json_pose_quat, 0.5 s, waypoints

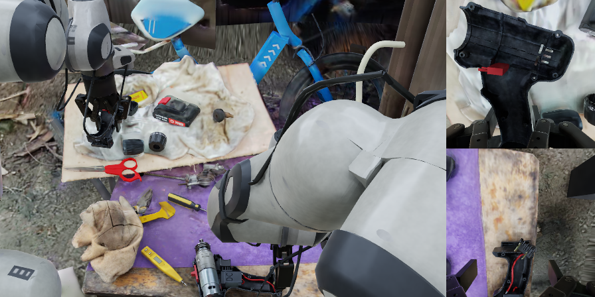R 250 -126 72, -1 0 -100, -99 -11 1, 88. L 638 313 93, -4 -1 -100, -2 -100 1, 48. Camera -317 -59 913, 74 6 -68, 7 -100 0
{"right": {"position": [0.250, -0.126, 0.072], "rotation": [0.003, 0.744, -0.668, -0.006], "gripper": 0.088}, "left": {"position": [0.638, 0.313, 0.093], "rotation": [0.006, 1.000, -0.008, -0.021], "gripper": 0.048}}

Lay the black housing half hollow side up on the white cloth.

{"right": {"position": [0.251, -0.122, 0.076], "rotation": [0.002, 0.744, -0.669, 0.001]}, "left": {"position": [0.647, 0.322, 0.059], "rotation": [-0.006, 1.000, -0.001, -0.027], "gripper": 0.007}}
